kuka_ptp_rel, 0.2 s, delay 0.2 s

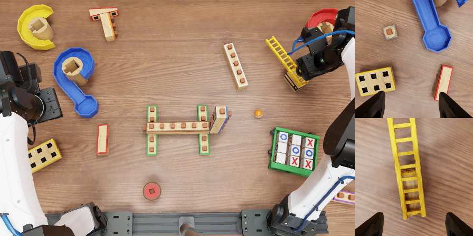R joints -16 119 98 -58 -5 -39, 436 -364 114, 22 2 -98, 38 -92 6, 56. L joints 20 77 74 -68 1 2, 272 345 221, 30 8 -95, 30 -95 2, 49. Camera 26 42 910, 31 -2 -95, -1 -100 2

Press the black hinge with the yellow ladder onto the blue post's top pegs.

R: PTP_REL {A1 0.00, A2 0.44, A3 -0.96, A4 1.16, A5 -0.31, A6 0.03}
R: GRIP(55.6)
L: GRIP(49.6)
